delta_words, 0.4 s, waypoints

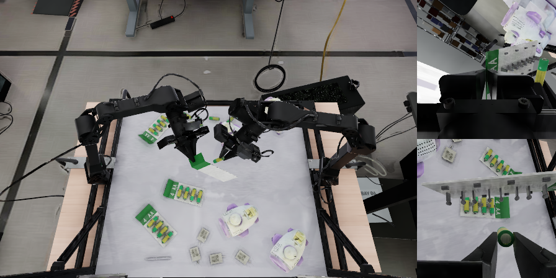R 54 776 297, -60 71 -36, -80 -54 25, 13. L -45 750 278, 39 29 -87, 70 53 49, 1. Camera 1031, 0 91 42, 100 -1 0

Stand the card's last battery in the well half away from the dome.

R right 51 down 32 away 92 tipnear 8 cw 26 tipright 19 close 13 L left 38 down 60 away 17 tipaway 23 cw 2 tipright 9 close 1
